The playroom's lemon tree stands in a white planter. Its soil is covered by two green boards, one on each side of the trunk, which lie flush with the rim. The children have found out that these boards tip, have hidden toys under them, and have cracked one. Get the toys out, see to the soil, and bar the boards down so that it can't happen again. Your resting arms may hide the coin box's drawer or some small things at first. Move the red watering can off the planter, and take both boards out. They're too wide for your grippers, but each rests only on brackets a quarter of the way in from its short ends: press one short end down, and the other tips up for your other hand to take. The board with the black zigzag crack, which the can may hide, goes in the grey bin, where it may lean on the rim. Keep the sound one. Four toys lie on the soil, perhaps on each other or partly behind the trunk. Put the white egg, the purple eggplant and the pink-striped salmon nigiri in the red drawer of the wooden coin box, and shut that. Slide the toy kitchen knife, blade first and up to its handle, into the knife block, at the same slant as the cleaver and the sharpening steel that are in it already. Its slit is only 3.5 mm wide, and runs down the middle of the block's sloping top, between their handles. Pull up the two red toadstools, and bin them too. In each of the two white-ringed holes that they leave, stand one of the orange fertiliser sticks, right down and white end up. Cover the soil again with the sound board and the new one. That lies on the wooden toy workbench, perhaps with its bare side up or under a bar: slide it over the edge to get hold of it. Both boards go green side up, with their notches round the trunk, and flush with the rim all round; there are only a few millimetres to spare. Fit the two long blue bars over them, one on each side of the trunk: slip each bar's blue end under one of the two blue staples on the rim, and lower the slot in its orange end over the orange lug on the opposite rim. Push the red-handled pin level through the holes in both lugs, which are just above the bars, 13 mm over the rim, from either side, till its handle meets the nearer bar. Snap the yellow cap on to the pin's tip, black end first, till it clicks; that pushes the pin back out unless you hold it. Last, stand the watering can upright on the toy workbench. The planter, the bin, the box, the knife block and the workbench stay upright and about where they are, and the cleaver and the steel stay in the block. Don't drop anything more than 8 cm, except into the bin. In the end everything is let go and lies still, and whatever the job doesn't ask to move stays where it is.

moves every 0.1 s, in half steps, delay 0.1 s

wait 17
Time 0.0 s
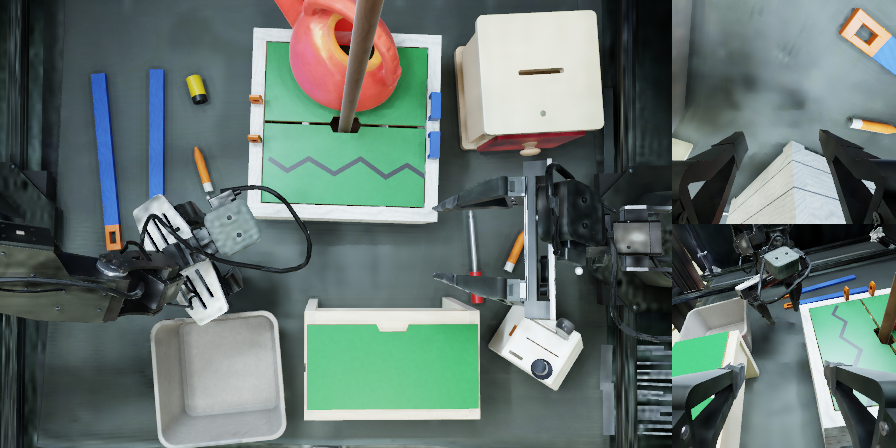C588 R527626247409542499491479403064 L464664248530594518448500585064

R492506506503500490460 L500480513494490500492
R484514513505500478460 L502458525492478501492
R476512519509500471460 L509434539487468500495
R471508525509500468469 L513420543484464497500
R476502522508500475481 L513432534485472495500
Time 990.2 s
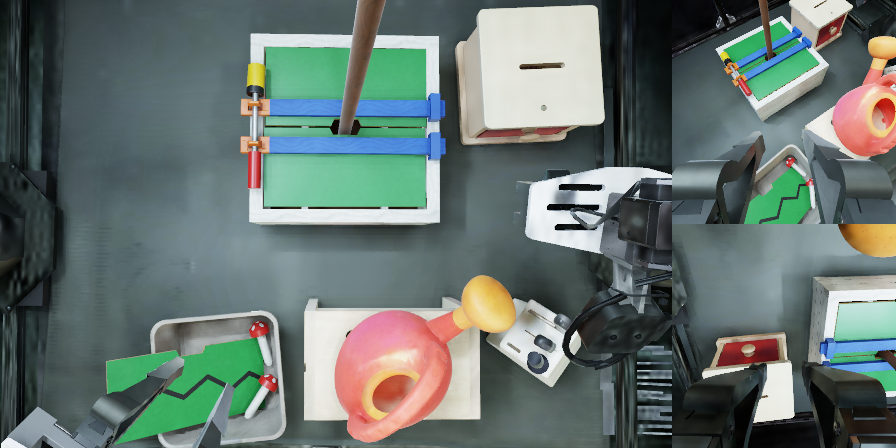C588 R554618261492598518600509497028 L475598222535578552583500445033

L494498495
L494496495
L495496493
L495496493
L495496493
L495496493
L495496493
L495496493
L495496493
L495496493
L497496495
L498498496
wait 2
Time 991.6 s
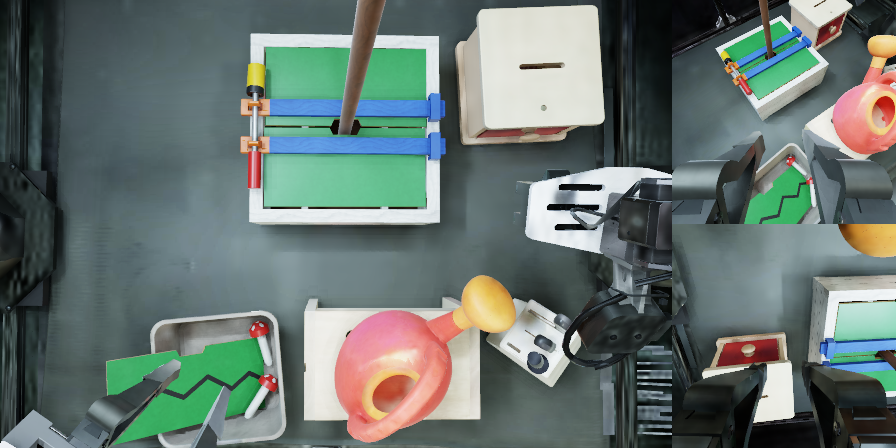C588 R554618261492598518600509497028 L474598221535578552583500444033

hold
hold
hold
hold
hold
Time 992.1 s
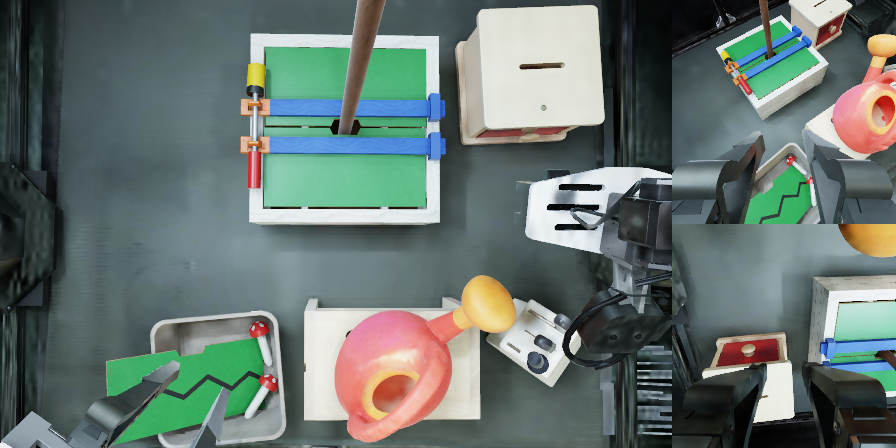C588 R554618261492598518600509497028 L474598221535578552583500444033

hold
hold
hold
hold
hold
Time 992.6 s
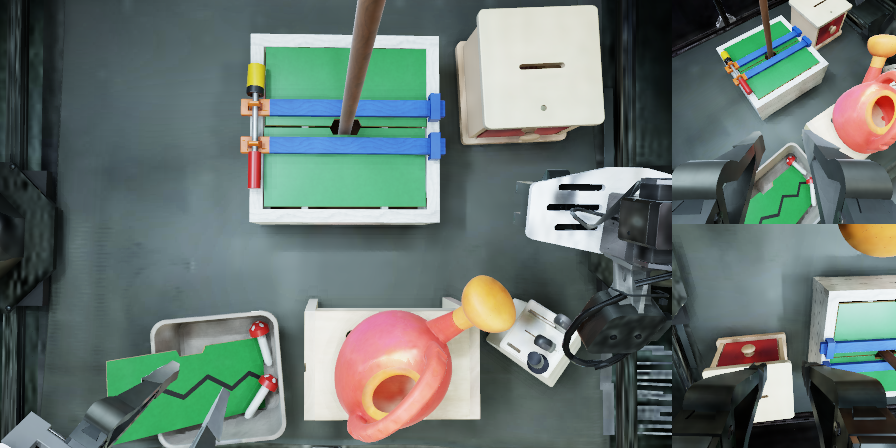C588 R554618261492598518600509497028 L474598221535578552583500444033

done
